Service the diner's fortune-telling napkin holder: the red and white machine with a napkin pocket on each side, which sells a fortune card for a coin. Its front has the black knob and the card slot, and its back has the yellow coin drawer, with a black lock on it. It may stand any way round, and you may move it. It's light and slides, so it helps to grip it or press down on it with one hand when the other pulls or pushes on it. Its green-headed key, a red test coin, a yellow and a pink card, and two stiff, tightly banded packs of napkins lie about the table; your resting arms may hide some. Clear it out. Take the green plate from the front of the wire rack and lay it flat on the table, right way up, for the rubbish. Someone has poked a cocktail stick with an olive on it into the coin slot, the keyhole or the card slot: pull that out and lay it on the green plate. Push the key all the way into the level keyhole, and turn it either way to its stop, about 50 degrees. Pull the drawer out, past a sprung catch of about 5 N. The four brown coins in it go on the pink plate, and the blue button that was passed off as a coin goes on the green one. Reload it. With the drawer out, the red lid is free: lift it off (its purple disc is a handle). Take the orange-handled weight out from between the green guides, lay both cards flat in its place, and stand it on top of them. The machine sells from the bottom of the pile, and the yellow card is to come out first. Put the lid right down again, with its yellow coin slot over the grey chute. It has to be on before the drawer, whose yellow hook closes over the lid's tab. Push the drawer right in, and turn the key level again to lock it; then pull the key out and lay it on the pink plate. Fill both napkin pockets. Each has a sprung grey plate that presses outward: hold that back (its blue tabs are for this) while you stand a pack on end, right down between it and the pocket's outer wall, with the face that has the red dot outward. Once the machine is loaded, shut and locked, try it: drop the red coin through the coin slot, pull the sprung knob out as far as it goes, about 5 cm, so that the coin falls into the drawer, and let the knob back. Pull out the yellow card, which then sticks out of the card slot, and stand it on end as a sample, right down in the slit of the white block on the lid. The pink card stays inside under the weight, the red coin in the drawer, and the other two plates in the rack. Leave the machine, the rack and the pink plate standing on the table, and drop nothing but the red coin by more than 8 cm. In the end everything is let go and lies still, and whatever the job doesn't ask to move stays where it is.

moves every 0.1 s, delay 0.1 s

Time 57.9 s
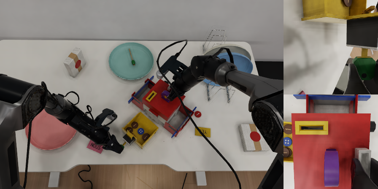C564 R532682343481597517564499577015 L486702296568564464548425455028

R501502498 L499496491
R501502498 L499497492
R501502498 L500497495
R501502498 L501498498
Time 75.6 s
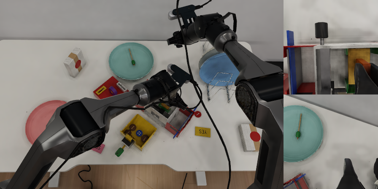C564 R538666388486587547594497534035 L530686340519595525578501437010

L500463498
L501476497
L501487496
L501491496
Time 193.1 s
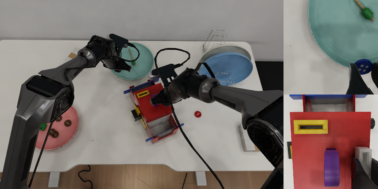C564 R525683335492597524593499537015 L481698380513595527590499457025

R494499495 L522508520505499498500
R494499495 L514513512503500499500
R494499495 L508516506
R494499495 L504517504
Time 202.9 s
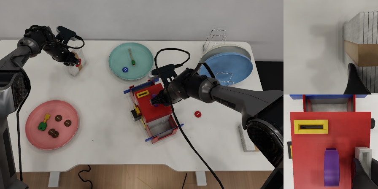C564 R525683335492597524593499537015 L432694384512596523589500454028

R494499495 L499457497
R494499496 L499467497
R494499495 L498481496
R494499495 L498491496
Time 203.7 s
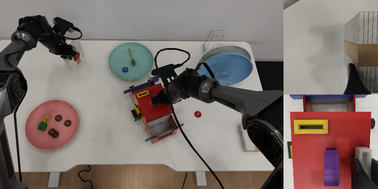C564 R525683335492597524593499537015 L432684384513596523589499454028

R494499495 L499496499
R494499495 L499498499
R494499496
R494499496
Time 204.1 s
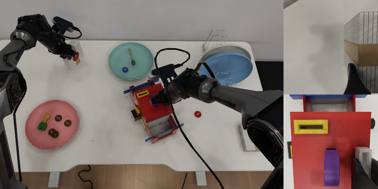C564 R525683335492597524593499537015 L432683383512597523589500454028

R494499495
R494499495
R494499495
R494499496499501501524 L499485500502500500500
R494499496499501501524 L499470500505500500500
R495499496499500501518 L498459500506500500500
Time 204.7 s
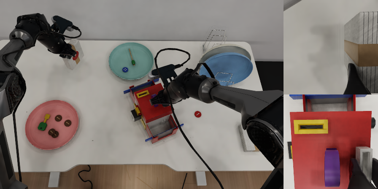C564 R524683335492597523594500535028 L432680383512596524589500454028

R496498498 L499470499504500500500
R496498498500496500500 L500473497503500499500
R496498498500496500500 L501469498504500499500
R497498498501497500500 L502461498505500499500
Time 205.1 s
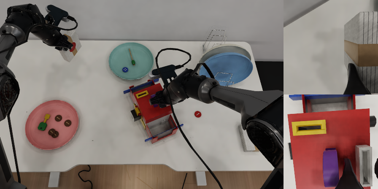C564 R524683334491597523594501533037 L432668384513594530589503454028

R497498499 L502472499504500499500
R499480494 L507469496504501499500
R501463489 L513464492505503499500
R506464488499499504500 L522465484505505499500
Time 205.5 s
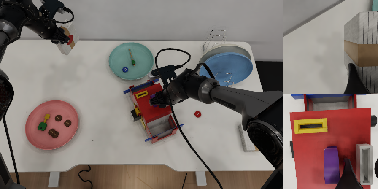C564 R524680332492597522594500535037 L433655383513592536588505453028

R511472490498501508500 L528471479504506499500
R510483496498501509500 L524485482501505499500
R514492498497503510500 L526495481500505499500
R515498498497503512500 L529500477500506499500
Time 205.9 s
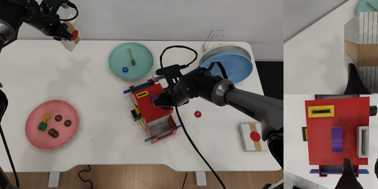C564 R525674327485597516593509535037 L440646377516591538585507448028

R516501498497503513500 L532502475500507499500
R515501500498503514469 L534501476501507499500
R514499502499504514469 L535501476501507499500
R515499502499504514483 L535502475501507499500
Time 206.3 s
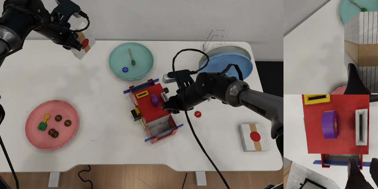C564 R529677323469595507591527531006 L452646367520591535580506440028

R512497504501503510500 L524502483501504500500
R512498503500503510500 L524502483501504500500
R513500500498503511500 L526503481501505500500
R516502499497503512500 L532503477500507500500
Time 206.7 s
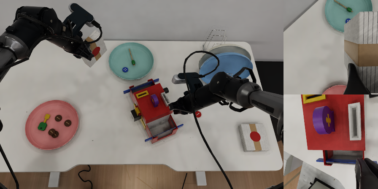C564 R532677322458590506588539527003 L462646359522591534576506435028

R512502499498502509500 L525503484500505499500
R512503497497502509500 L525502483501505499500
R514505496496502511500 L527503480501505499500
R516506494495502513500 L532503476500506500500
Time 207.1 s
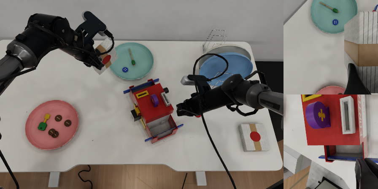C564 R535679320449586504584549524003 L469646353524592532572505431028

R512504496496502509500 L524503483500505500500
R512503496496502509500 L524503483501505500500
R513504495496502511500 L527503480501505499500
R515506493495503513500 L533503475500506499500
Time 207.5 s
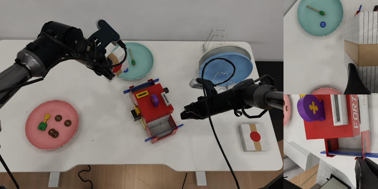C564 R538681318440580500578559520003 L479646346526592530567505426028

R512504495496502510500 L525502482500505499500
R512503495496502510500 L525502482500505500500
R513504494496502511500 L527503480500505500500
R515505493495502513500 L532503475500506500500
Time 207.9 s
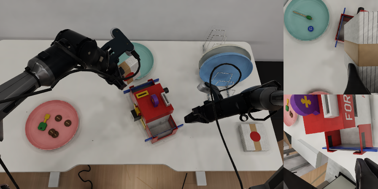C564 R541683316431572496571569514003 L488646339529592527562504421028

R512503495496502510500 L524503481500505500500
R511503495496502510500 L524503481500505499500
R512505495496502511500 L526504479500506500500
R514506494496502512500 L532504475500507500500
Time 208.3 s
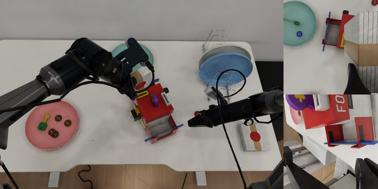C564 R544685313423563493563578508003 L497646331530592525556504417028

R512504497498502509500 L525504482500505500500
R509512501500501506500 L526504482500505500500
R508522502500500504500 L529504481500505499500
R507530503501501503500 L534503476500506499500
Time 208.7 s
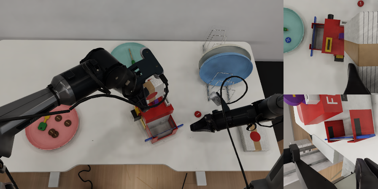C564 R546689311417555491555583503003 L505646323532592522550504414028

R507522505 L526503483500505499500
R507511506 L526509484499505501500
R507503507 L528515483499505502500
R507501506 L525516484499504502500
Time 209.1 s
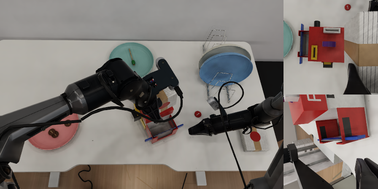C564 R546695310416553491553585503003 L514647316534592520544503410028

R507500506 L517527487497503504500
R507500505 L511535492497502505500
R506500504 L508537496497501505500
R504500502 L506538498498500505500
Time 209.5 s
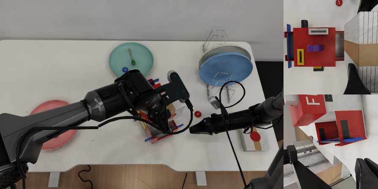C564 R548695311416553493553585503003 L519655311530594515541502409028

L502537500498500505500
L500534500498500504500
L500530500498500504500
L500525501498500503500
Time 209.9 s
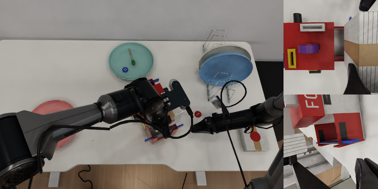C564 R548695312416554494553584503003 L520665311524596512541502409028

L500521502
L500518502
L500517502
L500517502
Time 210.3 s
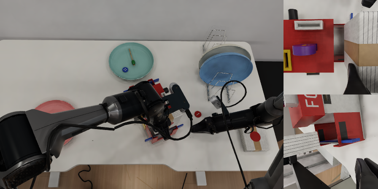C564 R548696312416554494553584503003 L520669311523597512541501409028

L500517502
L499517502
L499515502
L499512502
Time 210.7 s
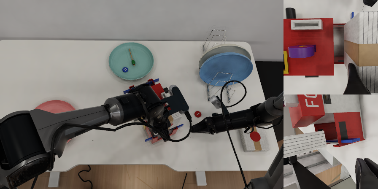C564 R548696312416554493553584503003 L520672311523597512540501409028

L499509503
L499508502
L499508502
L499507502
